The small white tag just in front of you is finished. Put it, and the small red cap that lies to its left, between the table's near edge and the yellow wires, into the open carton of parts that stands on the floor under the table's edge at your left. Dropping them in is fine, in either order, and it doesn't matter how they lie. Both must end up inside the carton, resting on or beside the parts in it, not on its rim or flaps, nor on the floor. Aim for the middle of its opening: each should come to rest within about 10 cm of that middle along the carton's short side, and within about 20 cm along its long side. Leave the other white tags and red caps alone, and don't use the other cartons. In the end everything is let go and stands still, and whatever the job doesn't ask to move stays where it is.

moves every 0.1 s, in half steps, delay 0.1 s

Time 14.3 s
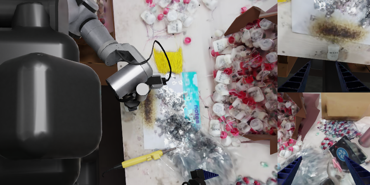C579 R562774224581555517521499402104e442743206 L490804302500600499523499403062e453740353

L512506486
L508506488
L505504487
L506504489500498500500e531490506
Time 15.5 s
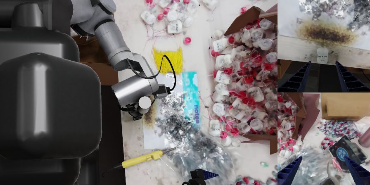C579 R562774224581555517521499402104e442743206 L493806296500600500523499403062e465737353

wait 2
L497514503501504502491
L495526504501508502491
L495526504503508501494
L497522503e514492507
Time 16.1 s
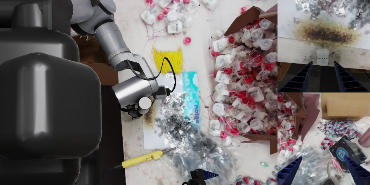C579 R562774224581555517521499402104e442743206 L493809296500600500520500402054e465736353

L500516500e517490508
L502514504
L500514500
L501512502
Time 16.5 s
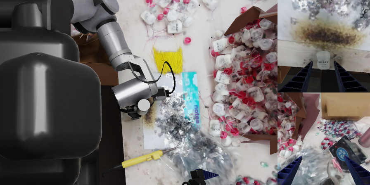C579 R562774224581555517521499402104e442743206 L493812297500600501519501402053e466735354

L500512500
L497512499
L496506500e509494505
L497502499e509494505
